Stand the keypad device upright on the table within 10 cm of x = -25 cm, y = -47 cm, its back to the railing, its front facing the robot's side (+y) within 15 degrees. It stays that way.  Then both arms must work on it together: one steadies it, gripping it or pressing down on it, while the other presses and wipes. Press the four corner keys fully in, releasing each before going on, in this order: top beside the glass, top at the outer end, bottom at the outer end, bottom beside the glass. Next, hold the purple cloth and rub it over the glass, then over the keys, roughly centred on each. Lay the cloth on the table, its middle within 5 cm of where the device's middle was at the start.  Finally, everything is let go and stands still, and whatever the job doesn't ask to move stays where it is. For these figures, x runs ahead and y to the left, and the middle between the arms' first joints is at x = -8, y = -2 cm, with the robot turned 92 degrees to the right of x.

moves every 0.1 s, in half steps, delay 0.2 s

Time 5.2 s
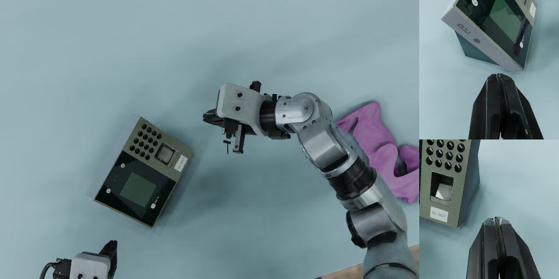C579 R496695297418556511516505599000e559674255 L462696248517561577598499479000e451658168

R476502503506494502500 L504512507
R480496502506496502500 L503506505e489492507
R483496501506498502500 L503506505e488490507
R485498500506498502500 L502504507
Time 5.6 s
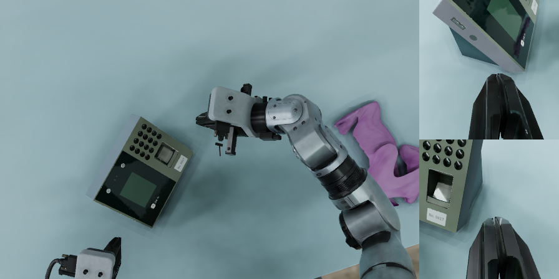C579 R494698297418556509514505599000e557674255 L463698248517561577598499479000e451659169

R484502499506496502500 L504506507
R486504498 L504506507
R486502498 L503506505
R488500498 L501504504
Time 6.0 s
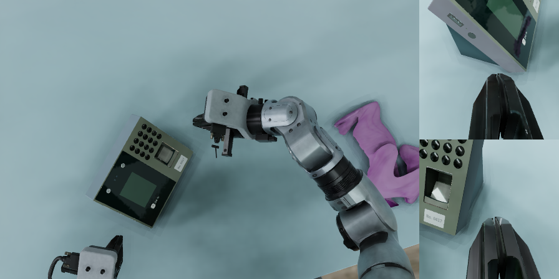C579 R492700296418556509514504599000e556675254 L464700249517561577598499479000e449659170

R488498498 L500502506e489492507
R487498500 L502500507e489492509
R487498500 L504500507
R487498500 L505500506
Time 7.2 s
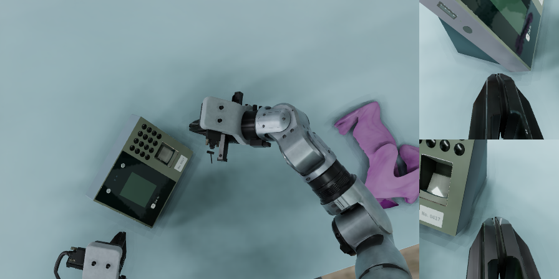C579 R491705295418556510514503599000e555676253 L464704251516562577598500479000e447658173

R487494500 L503498505
R489492501 L501494504
R491490502 L501492504
R489488501 L501492504
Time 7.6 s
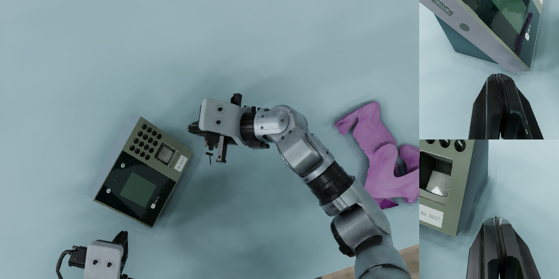C579 R491706295418556510514503599000e554677253 L464705251517562577598499479000e446659173

R489488501 L501492504
R489488501 L501492504
R491488502 L501494502
R494490500
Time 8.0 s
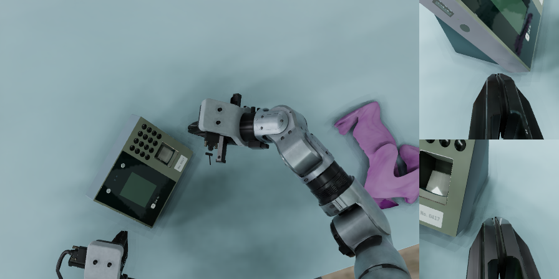C579 R490706295418556509514503599000e554677253 L464705251517561577598500479000e447659173

R496492501
R498496501
hold
hold
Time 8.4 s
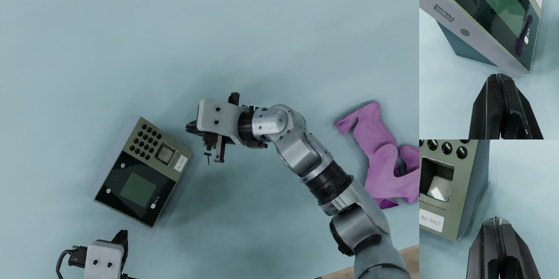C579 R489704295417556510513502599000e554677253 L464704251517561578598500479000e447659173

hold
R489502495 L499504510
R478504489 L501508519
R473504486 L501514523
R473504486 L502520520
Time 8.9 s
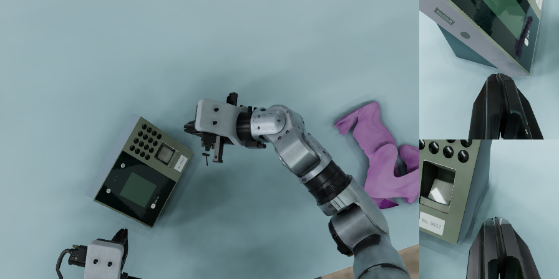C579 R488705294417555509513502599000e553677253 L464703254517559579598502478000e446660175

R482502490 L502518509493500496500
R486502490 L504514507495500496500
R490500486 L508510509
R487500479 L512508516
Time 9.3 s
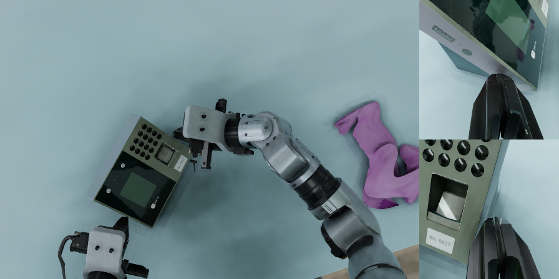C579 R484705292417556510513502599000e551678252 L465705257517560578598501478000e445664179

R487502473 L514504517
R486502471 L513502512
R486500471495494503500 L512498508
R491500474493494504500 L515494511502502494500
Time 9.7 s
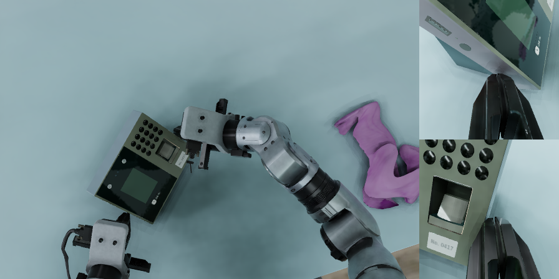C579 R484705294419557517518497598000e551678251 L465707259515562577598503479000e444666181

R498500479493496504500 L519494518502502494500
R507500483493500504500 L523492526504502493500
R512500487492502506500 L529490530506504494500
R503500482492498506500 L524490524506504494500e493508523
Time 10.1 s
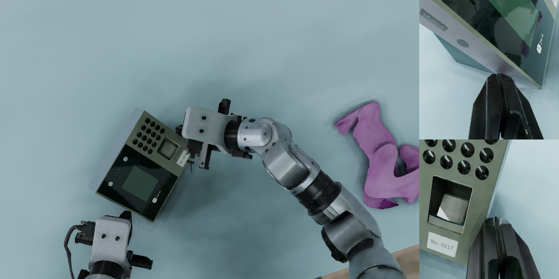C579 R486705294420557520522497598000e552679251 L466708260514563576598503480000e444667183

R503500482492500506500 L526490525504504493500e494508525
R508500486492502506500 L529488530505504491500
R510500486492502506500 L531488530505504491500
R510498486494502506500 L531488530507504492500
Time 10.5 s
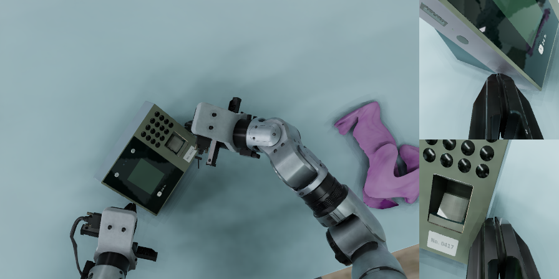C579 R490705297422557525528497596000e554679249 L467708264513563576598504480000e444669187

R510498486494502506500 L532488533507504492500
R514498490492504506500 L533488537507506492500
R504498487492500506500 L529488528504506493500
R502498486492500506500 L529488528505506491500
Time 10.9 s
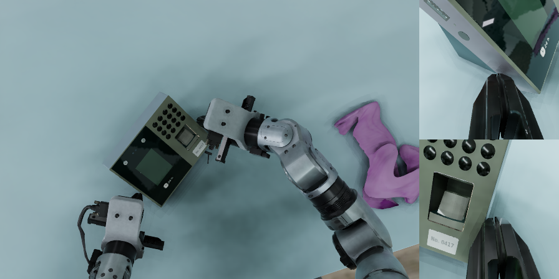C579 R496705299424557531535496593000e556680248 L470708268514562577598504480000e444673192

R506498487493502508500 L532486531505504491500
R512498489493504508500 L535486536507506492500
R507498490493502508500 L534488531507506492500
R505498489494502506500 L534488531507506492500
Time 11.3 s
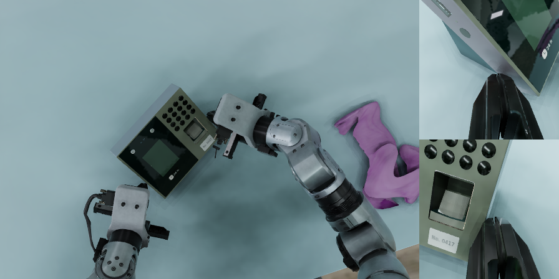C579 R500705301426557536542496591000e557680247 L472708272514562577598504479000e445676197

R505498489494502506500 L536486534506506494500
R507498490493504508500 L535486536506506494500
R507498492493504508500 L537486536506506494500
R507498492493504508500 L537486536507506492500
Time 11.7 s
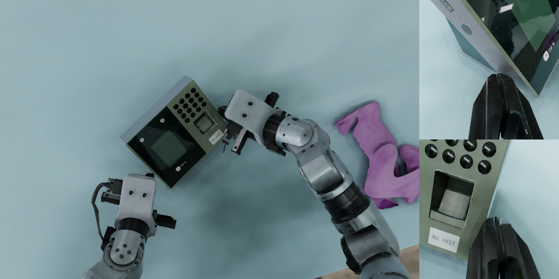C579 R505705304429557542548496587000e559681246 L475708276514562577598503479000e447678202

R507498492491504508500 L537486536506508494500
R507498492493504508500 L537486536506508494500
R507500492493504508500 L539486537506508494500
R499498489494500506500 L535486529505508491500
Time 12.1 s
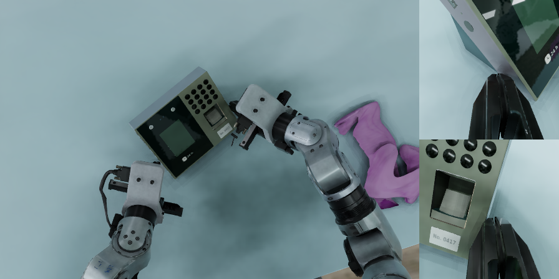C579 R510705306433557547556497583000e560681244 L478709282514561578598504479000e449680207

R499498489494500506500 L536486527505508491500
R501500490494500506500 L539484531505508491500
R504498493495502509500 L543484536506508494500
R504500495495504509500 L543484536506508494500
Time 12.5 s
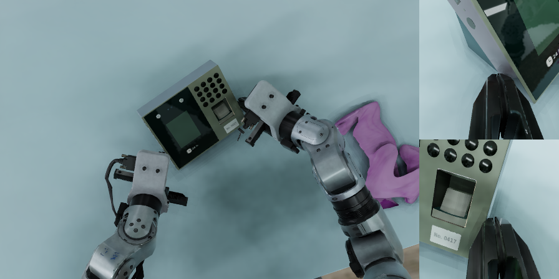C579 R513705308436557551561497579000e561681244 L480709286514561578598503479000e451681211

R497500491495500509500 L537484528506508494500
R497500491496500507500 L538484526507510492500
R498498493496502507500 L541482531507510492500
R504500495496504507500 L545482537507510492500
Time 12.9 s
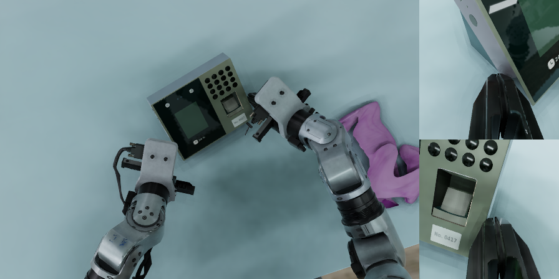C579 R517705309439557555565497576000e561681243 L482709289514560578598504479000e453682215

R504500495496504507500 L548482535507510492500
R501500496495504509500 L546482535507510492500
R501500496495504509500 L548482535507510492500
R501500496495504509500 L548482535505510491500
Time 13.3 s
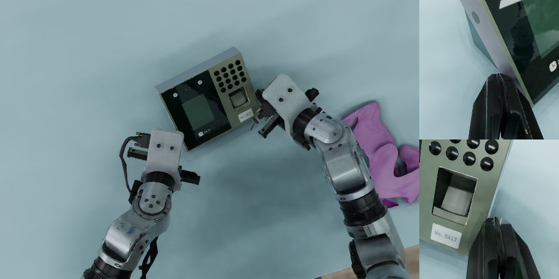C579 R521705311443557560571496571000e562681242 L485709295514560579598504479000e456682220

R497502495496502507500 L547480531505510491500
R497502495496502507500 L547480531507510492500
R499502498496504507500 L548480533507510492500
R501502498496504507500 L550480534507512492500
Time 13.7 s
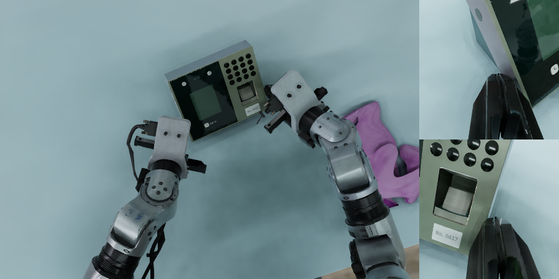C579 R525705313447556563575496566000e562682242 L487710299514560579598504479000e459681224

R502504499496504507500 L552480535506512494500
R501504498496504507500 L552478535506512494500
R495504496496502507500 L548478527506510494500
R491504495494500506500 L545478524507510492500
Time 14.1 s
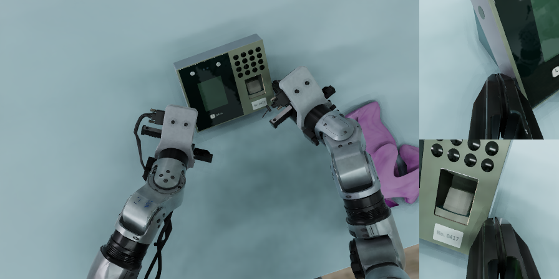C579 R529705316452556568580496560000e561682242 L490710304515559579598504479000e461681228

R491504495494500506500 L545478524507510492500
R490504493494496506500 L540478520506512494500
R488504490496494507500 L536476513506512494500
R495504490496492507500 L521476506506512494500
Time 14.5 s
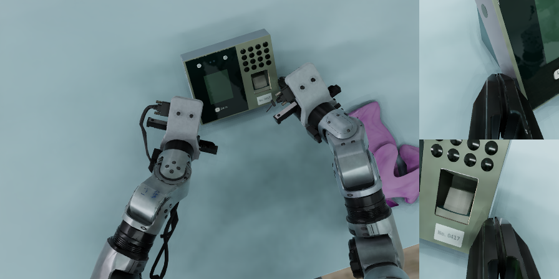C579 R531705317455556569583497556000e561682242 L492710307515559579598503479000e463680230

R506504494496492507500 L510476503506510494500
R514506494496494505500 L499476502506510494500e491500495
R516506496 L499478504506506495500
R525506499 L488480505505504497500
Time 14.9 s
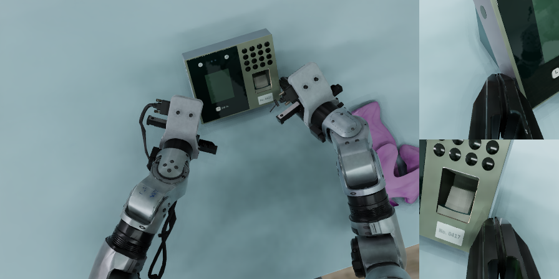C579 R531705316451556567581499559000e562681242 L492709307519558579597501476000e463680230

R533504502 L478484504
R535504502 L472486502
R523492499501500498500 L486472506506504500500
R512482493502500494500 L497460510509504498500
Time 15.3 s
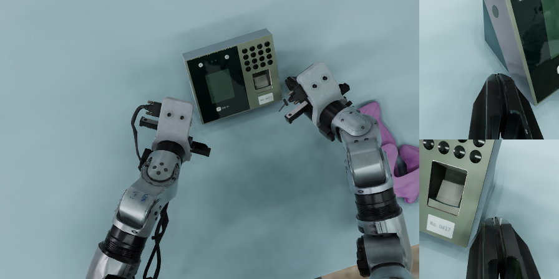C579 R535705317451556567580500560000e564681242 L489709306521557579597500474000e461680229

R505472489505500491500 L503454509509506498500
R503470489505502489500 L505450510509506497500
R503472489504502487500 L503450509509506497500
R505472489505502485500 L505450510507508496500
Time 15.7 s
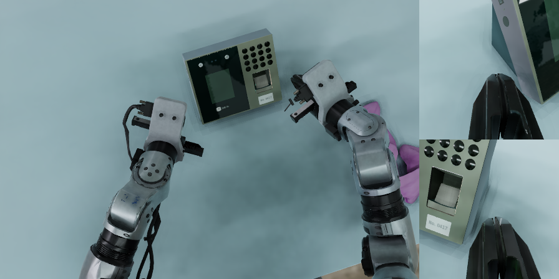C579 R536700316452555568580496560000e566680242 L487704306523554581596500473000e459679228

R507482492503502489500 L503460509507506498500
R499484496505502489500 L507460512507506498500
R494484498506502487500 L508458515507504498500
R490480499507502485500 L509454519507506498500
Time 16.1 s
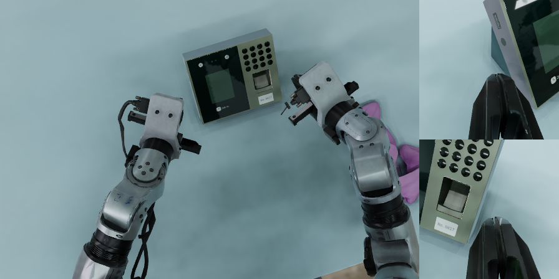C579 R535696315456556570580490559000e566679243 L487700307525552582596500470000e457678229

R488482498505502485500 L509454519507506498500
R488482498505502485500 L509456519507506498500
R490486497505502485500 L505460518507504498500
R490488499507502485500 L508464523505502497500
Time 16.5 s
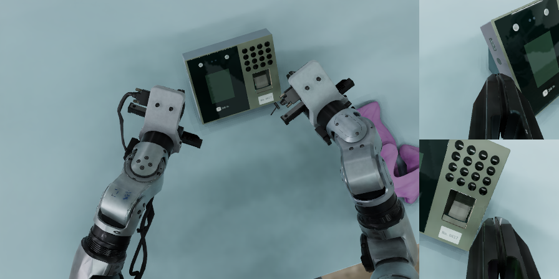C579 R532692315460556572579482558000e565679245 L488694309528549583595500468000e457676231

R485490502507502485500 L512468529
R480492504507502485500 L515472532
R478494504504502487500 L516474530
R482496505504502487500 L513476527
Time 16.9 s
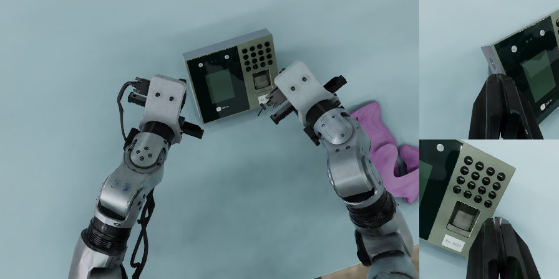C579 R528689315464555575577473557000e562678248 L490690313529547583595499468000e459674235

R486496504503504489500 L513476527
R489500503503504489500 L510478524
R491502503503504490500 L510478522
R493500504503502490500 L510478522
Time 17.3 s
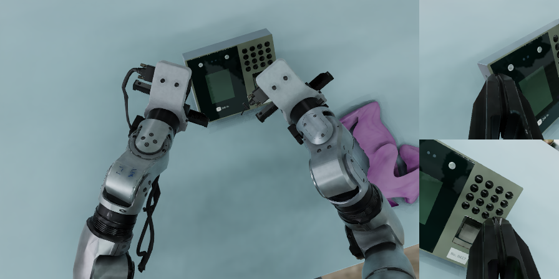C579 R523687316467555577576467556000e559677251 L492688317529548583595498468000e461671238

R494500505503502490500 L512476522
R495500503503504490500 L511478520
R497502503502504492500 L509478517
R497502503500504492500 L509478517
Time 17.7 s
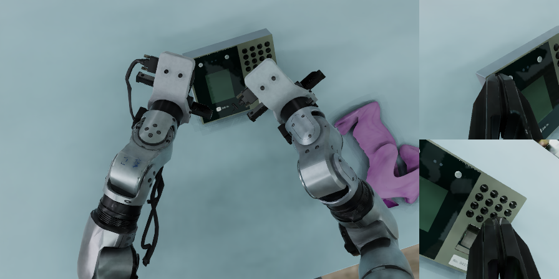C579 R521686317469554578574463555000e557676253 L493687319529548583595498468000e463670241

R497502503500504492500 L509476517
R497502503502502494500 L507476517
R499502502502502494500 L508476515
R501500504502502494500 L508476515506502502500
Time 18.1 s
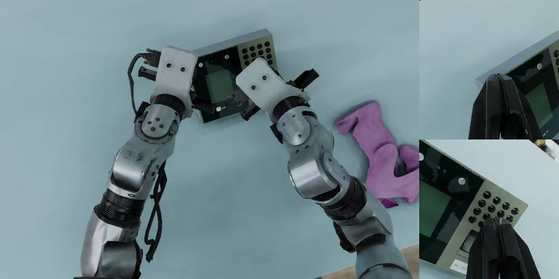C579 R519685317471555579574460555000e555676254 L494687321529549583595498468000e464668242

R499500504502502494500 L510478514506502502500
R499502504502504494500 L508476515
R499500504502504494500 L508476515
R499500504502504494500 L508476515
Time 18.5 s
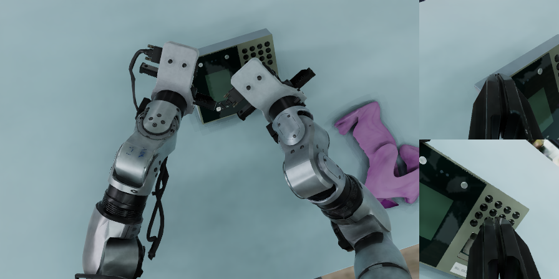C579 R518685317472554579573458554000e554675255 L494687322529548583595498468000e465667243

R501500502502502494500 L510476514
R499502502 L510476514
R501500504502502494500e485502500 L510474514
R501498504502504494500 L508476515
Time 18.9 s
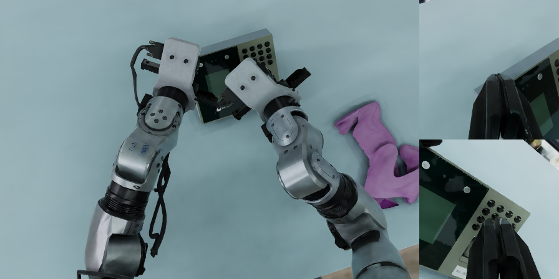C579 R516684317473554580572456554000e552675255 L495686324529548583595498468000e466666244

R505498506502504494500 L507476512
R507500504 L505478510
R506504502 L506478506
R506502502 L508476507506504502500
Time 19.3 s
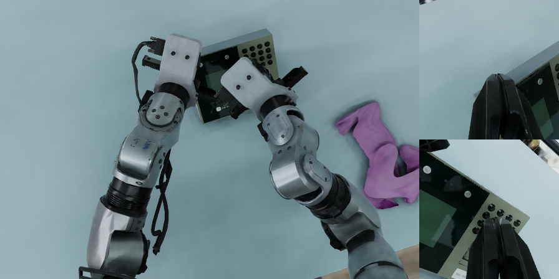C579 R515684318474553580572455553000e551675255 L495686325529548583595498468000e466666245

R506502502 L508476507506504502500
R504502501 L508476507506504502500
L503484505
L501492502
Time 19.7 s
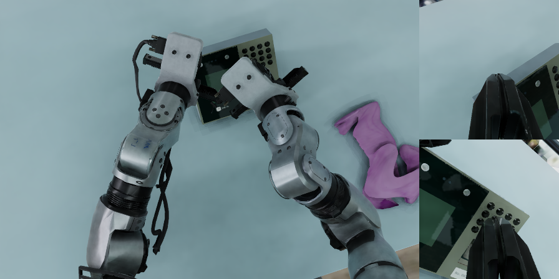C579 R516684318475554581572454553000e550675255 L496684325529547583594499467000e466665245

L499496502
L499496502
hold
hold
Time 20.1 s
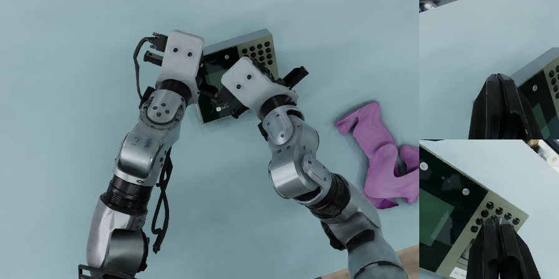C579 R516684318475554581572454553000e550675255 L496683325530547583594500466000e466665245

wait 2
R499502504496498499500 L496508501
R495506509492498498500 L492514500
R495508511490496497500 L490516499
R491512508490496499500 L490520499
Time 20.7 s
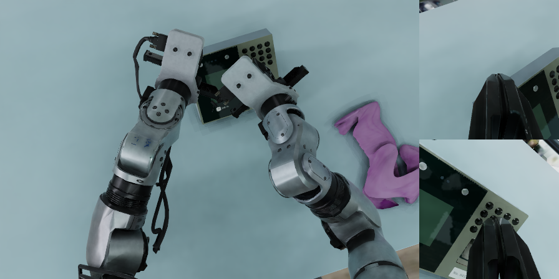C579 R516684319476554580571454553000e550675256 L496683326530546583594500466000e466665245

R492510506490496499500 L492518500
R492508506492496500500 L492516500
R492508506492496500500 L494516498
R493508504494496500500 L497516497
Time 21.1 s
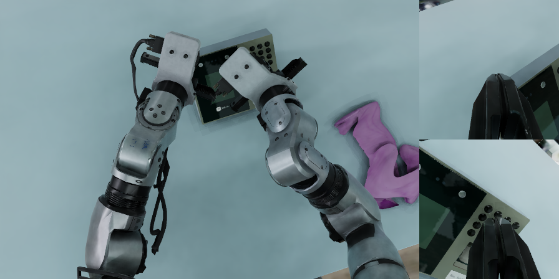C579 R516685321476559577570455556000e550672258 L495685326530546583594500466000e466665245

R493506504494496500500 L499516496
R493506504494496500500 L499514496
R492506506496496501500 L499512496
R493506504496496501500 L501514496
